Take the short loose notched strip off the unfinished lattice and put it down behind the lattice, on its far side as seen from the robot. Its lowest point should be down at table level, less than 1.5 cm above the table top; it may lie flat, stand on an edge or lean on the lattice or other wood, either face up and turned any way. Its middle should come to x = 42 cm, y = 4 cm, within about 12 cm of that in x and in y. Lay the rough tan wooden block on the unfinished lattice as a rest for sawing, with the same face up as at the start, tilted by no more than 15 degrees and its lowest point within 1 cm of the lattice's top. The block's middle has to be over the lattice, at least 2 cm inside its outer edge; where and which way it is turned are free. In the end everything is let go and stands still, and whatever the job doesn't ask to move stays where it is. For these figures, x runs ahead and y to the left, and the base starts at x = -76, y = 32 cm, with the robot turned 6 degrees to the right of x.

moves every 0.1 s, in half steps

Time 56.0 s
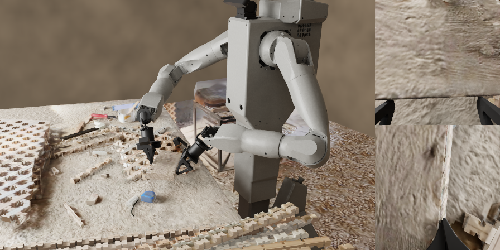C520 R460701677516587453402520504000e479634805 L489704673437577509517502599089e618659614 E500558

R581486529494496474500 L447448545505510515500
R572474525490500477500 L438444546503510519500
R572480545491504475500 L437450565504514517500
R586494529492498473500e504480543 L450456553505510513500e444500499
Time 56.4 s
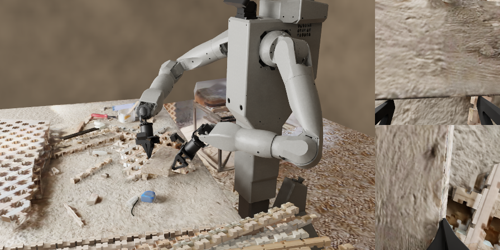C520 R457700688511586451403520512000e481631816 L486703682437577515525502597089e610659614 E500558

R584494526492498473500e501474539 L452456554505510513500e441496495
R574480526490500477500 L442448556505512515500
R565470535488504478500 L432442567505514519500
R570482546490506477500 L437448580507516516500
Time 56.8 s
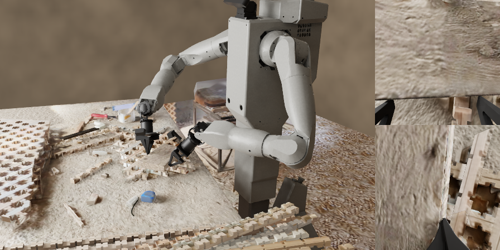C520 R454699700506586450404519521000e483625827 L482703691439577520534502594089e602659614 E500558

R576494546491506475500e521476559 L446456584507516514500e424500512
R578492526489502474500e513476542 L450454570507512514500e429492503
R575492507488498476500 L444454557508510516500
R568492493487496479500 L440456547508506518500
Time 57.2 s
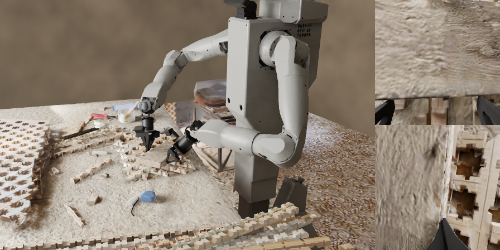C520 R452701713502587450406520529000e487621837 L479705701442577526543502590089e592659615 E500558

R577500486488494478500 L450464544508504516500
R586506481488494476500 L459468542509504515500e458490502
R587508473488492476500e497498497 L460470535509504515500e458486496
R586502464486490477500e492496493 L460462525509502515500
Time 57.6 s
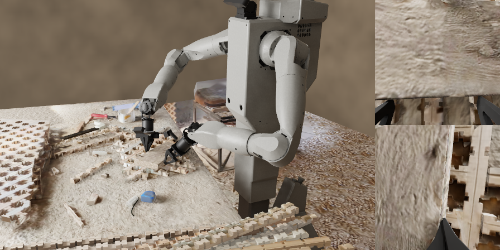C520 R451704716500586450407518532000e488620839 L478708704442577528545502589089e588658615 E500558

R588498460486488475500 L464462524509500515500
R591500457488488476500 L466466525509500515500
R591500457489488474500 L466464525507500514500e471490497
R593504458489488474500 L469466524507500514500e469488496
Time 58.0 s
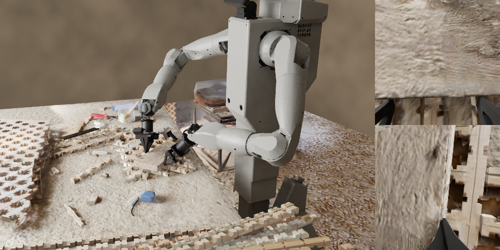C520 R450706717499586449407519533000e487619839 L477709705442576528545502589089e587657614 E500558

R594506456488488476500 L469466524508500512500
R592506456487488475500 L469466524510500513500
R594508455488486476500 L469470524508500512500
R594502455488486476500 L469466524507500514500
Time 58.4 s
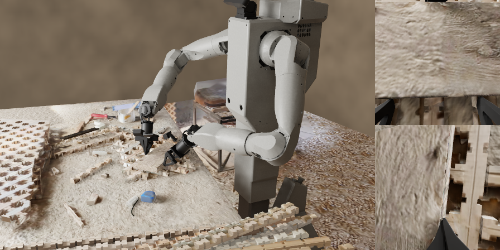C520 R450708717499586449408519533000e487620838 L477710705442576529545501589089e586657614 E500558

R596498455488486476500 L471466523507500514500
R596494455489486474500 L471466523508500512500
R597494453489486474500 L471466523506500511500e481496503
R597494453488486476500 L472466521506500511500e481496503
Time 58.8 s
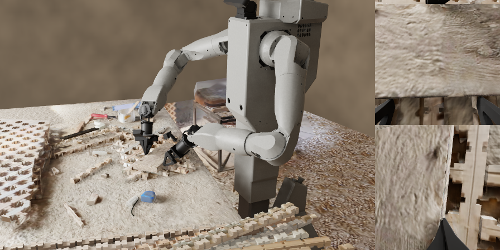C520 R449708717499586449408519533000e487620838 L477710705441576529545501589089e586656614 E500558

R597492453488486476500 L472464521508500512500
R597492453488486476500 L472464521508500512500
R597492453488486476500 L474466522508500512500
R576498468491490479500 L483478515506500507500
R553504481495494485500 L492492508504500502500
R530508495499496491500 L501506503501500498500
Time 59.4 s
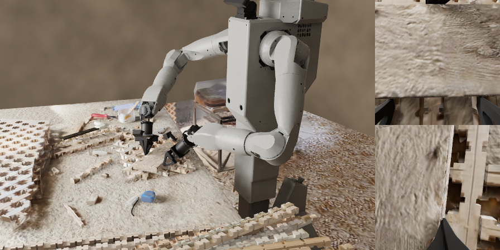C520 R449709717499586449408519533000e487620838 L477710705441575529545501589089e585656613 E500558

R507514509503500497500 L512518498500500496500
R495510513503500499500 L520514493500500496500
R482502517504502500500 L525510487498500495500e507482479
R477476519 L530480484e508474471
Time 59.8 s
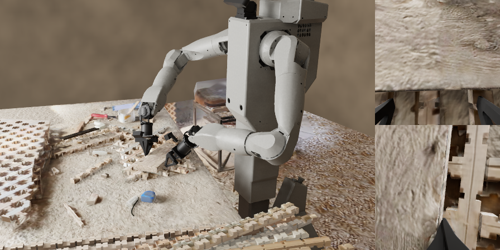C520 R449710719501587451408519534000e487620838 L480712705444577530546499589089e586655612 E500558

R472450521 L530452480
R468422519499500502530 L518418477
R464404520499502502530 L520410478
R471416514499502502540 L521428485
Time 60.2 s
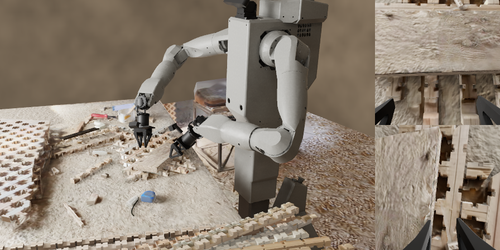C520 R444697722500588452408519534032e487614841 L485697702443577530546499589089e588650606 E500558

R478436511499500502540 L518446488e498466469
R491470507500500500540 L512476492e492472477
R498490506500500500536e497484503 L499486493
R502500505501500498521e497488503 L495494496
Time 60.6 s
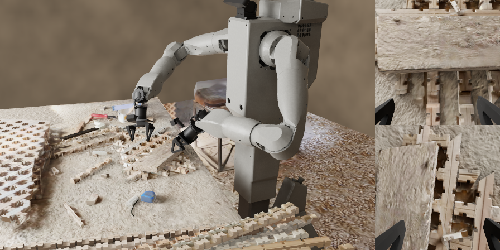C520 R443692723501588452408519534086e486611843 L487692701444577530546500589089e588646602 E500558

R500496504500500500508
R494490500
R496492500
hold
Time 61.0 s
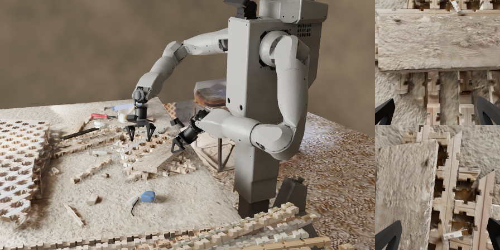C520 R443691723500587451408519534090e486610843 L487692701444577529546500589089e588646602 E500558

hold
hold
hold
hold
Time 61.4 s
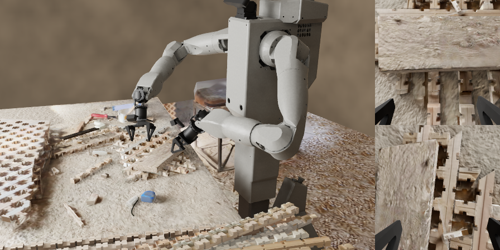C520 R443691723500587451408519534090e486610843 L487692701443577529546500589089e588646602 E500558

hold
hold
hold
hold
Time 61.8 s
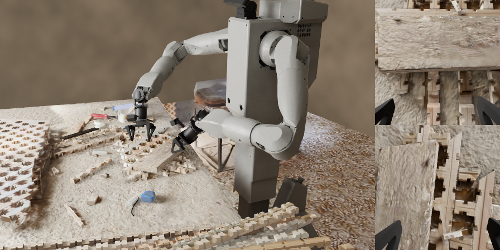C520 R443691723500587451408519534090e486610843 L487692701444577529546500589089e588646602 E500558

hold
hold
hold
hold
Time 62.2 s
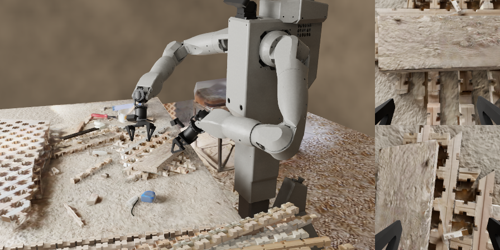C520 R443691723500587451408519534090e486610843 L487692701444577529546500589089e588646602 E500558

done
